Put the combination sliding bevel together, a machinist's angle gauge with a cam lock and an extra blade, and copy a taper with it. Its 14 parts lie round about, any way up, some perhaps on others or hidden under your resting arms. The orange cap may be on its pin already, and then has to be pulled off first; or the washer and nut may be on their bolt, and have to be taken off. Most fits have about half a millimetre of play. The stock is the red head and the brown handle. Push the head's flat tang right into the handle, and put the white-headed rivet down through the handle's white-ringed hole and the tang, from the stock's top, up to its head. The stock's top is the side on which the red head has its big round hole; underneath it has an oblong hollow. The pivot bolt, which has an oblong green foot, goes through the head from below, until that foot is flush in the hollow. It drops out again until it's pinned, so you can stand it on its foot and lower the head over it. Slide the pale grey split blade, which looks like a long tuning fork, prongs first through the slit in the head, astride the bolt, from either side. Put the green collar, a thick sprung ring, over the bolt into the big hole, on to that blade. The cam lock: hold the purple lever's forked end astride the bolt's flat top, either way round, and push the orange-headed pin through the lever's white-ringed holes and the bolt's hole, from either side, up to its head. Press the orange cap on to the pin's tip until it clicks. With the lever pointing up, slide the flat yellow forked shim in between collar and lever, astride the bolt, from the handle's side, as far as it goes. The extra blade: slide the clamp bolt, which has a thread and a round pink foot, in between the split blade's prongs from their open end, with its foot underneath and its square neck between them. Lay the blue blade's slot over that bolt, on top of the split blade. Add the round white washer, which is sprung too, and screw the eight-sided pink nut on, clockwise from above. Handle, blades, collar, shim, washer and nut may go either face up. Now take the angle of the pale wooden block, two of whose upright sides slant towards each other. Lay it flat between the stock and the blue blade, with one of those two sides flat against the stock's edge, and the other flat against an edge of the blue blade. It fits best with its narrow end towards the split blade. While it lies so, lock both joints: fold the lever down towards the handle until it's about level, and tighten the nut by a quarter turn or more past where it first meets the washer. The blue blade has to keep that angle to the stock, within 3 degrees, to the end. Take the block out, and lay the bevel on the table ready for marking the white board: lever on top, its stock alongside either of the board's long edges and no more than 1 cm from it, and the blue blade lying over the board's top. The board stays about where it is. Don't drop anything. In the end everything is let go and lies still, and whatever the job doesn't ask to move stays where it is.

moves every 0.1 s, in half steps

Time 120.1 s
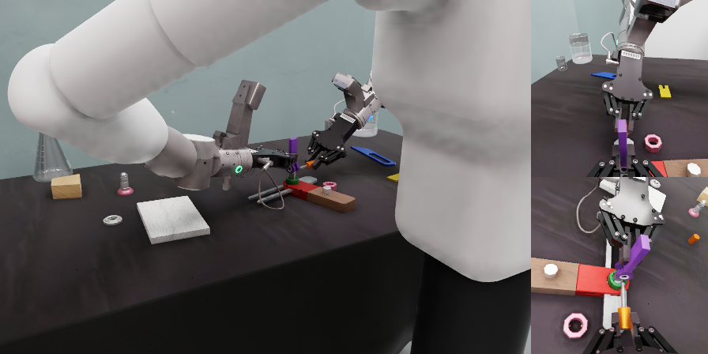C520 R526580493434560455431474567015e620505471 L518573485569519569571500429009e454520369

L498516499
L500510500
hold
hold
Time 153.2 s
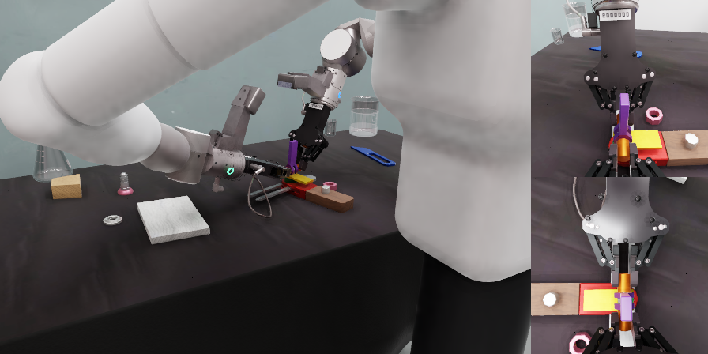C520 R519580487466587465428500570015e606489473 L514579482567534566571500429015e453520365

Re496492499
hold
hold
hold
R500500500500500500514 L500500500500498500514
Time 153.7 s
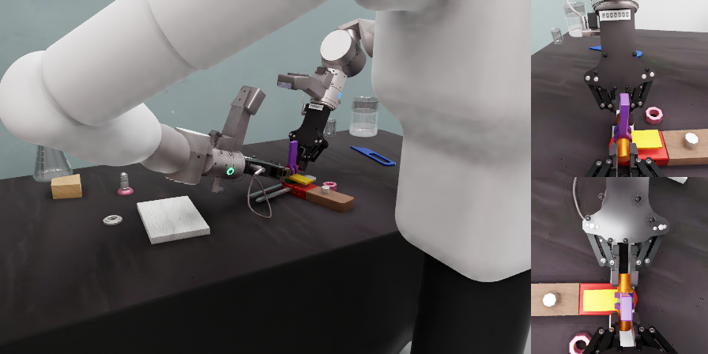C520 R519581487466587464428500570016e606488472 L514580482567534566571500429016e453521365

R500500500500500500514 L500500500500498500513
R500500500500500500511 L498502499500500500511
hold
hold
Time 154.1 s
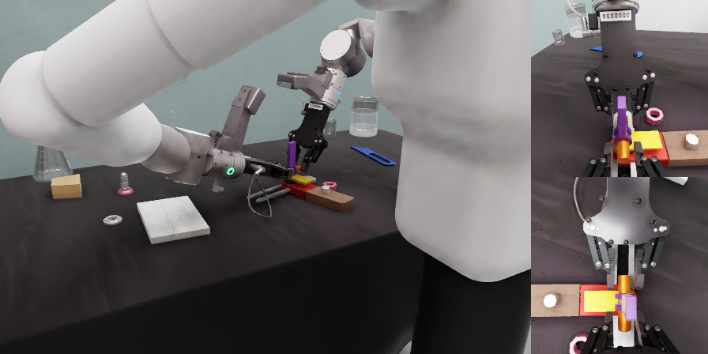C520 R519580487466587464428500570028e606488472 L514580482566534567571500429027e453520364

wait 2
R505482504 L492484491
R508462506 L485468483
R508450512 L479456481
R507448513 L478452483
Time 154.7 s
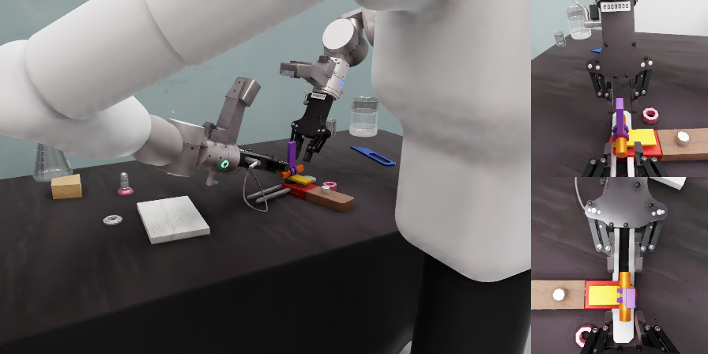C520 R520574488466587464428501569028e608485473 L511574478566534567571499430027e451518361

R503468510 L487470490
R499488504 L494488498
hold
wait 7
R520468513498514506500 L456494501500484500500
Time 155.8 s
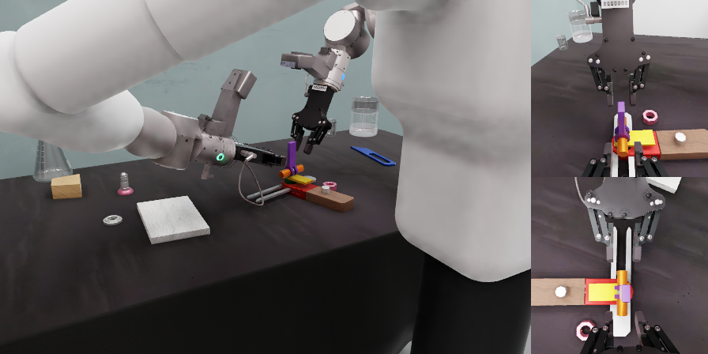C520 R521570488465586464429500571028e611482473 L509571478565534568572500431027e449515358

R540436530496528512500 L413490500500468500500
R531422535496538515500 L391494495499464502500
R509426527495542516500 L394496492499470502500
R472450500492542517500 L394498495500472500500
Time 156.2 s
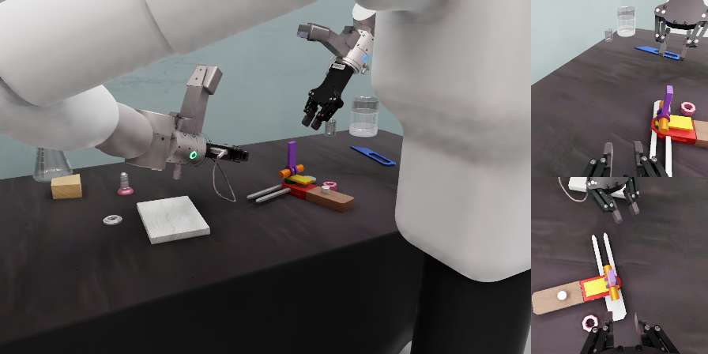C520 R524557494447581474453498588028e626478472 L487569478548534581586500449027e447512349

R447472489492542517500 L391500495500472500500
R428498468493536515500 L391506495500472500500
R419516461493532512500 L388506496499472502500
R415532453493526509500 L388510496497474500500
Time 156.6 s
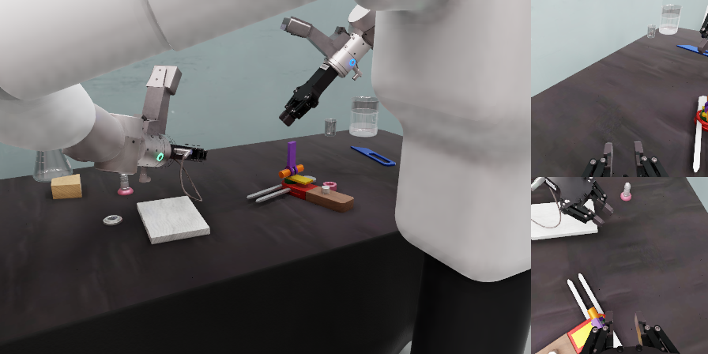C520 R509556491433573488480498598028e627481472 L466569477531534589594500467027e446510344

R415538450493522509500e461558507 L388510496500474500500
R452528464493512505500e478544505 L388514496500472500500e506510487
R486514479 L390518494499472502500e506514489
L390524494497468500500
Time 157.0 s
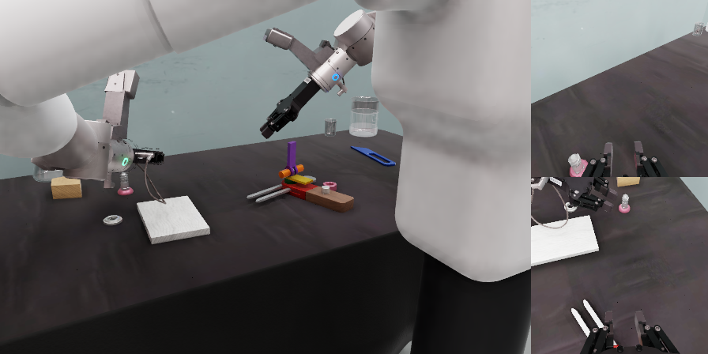C520 R500560485430571491487500599028e623488473 L442571477512534593599500487027e447511343

L391528495498466499500
L425540507500474500500
L452550518500482500500
L483536515498492499500
